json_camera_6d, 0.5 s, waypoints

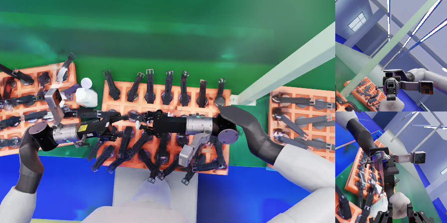R -79 35 764, -100 -5 3, 2 -80 -59, 22. L -138 43 768, 98 -15 -16, -4 61 -79, 71. Camera 1010, 0 -13 -99
{"right": {"position": [-0.079, 0.035, 0.764], "rotation": [-0.055, 0.592, -0.804, 0.024, -0.804, -0.594], "gripper": 0.022}, "left": {"position": [-0.138, 0.043, 0.768], "rotation": [-0.216, -0.780, -0.587, -0.038, 0.608, -0.793], "gripper": 0.071}}

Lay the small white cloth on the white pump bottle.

{"right": {"position": [-0.084, 0.032, 0.762], "rotation": [-0.039, 0.604, -0.796, 0.032, -0.795, -0.606], "gripper": 0.000}, "left": {"position": [-0.128, 0.042, 0.765], "rotation": [-0.211, -0.781, -0.587, -0.027, 0.605, -0.796], "gripper": 0.071}}
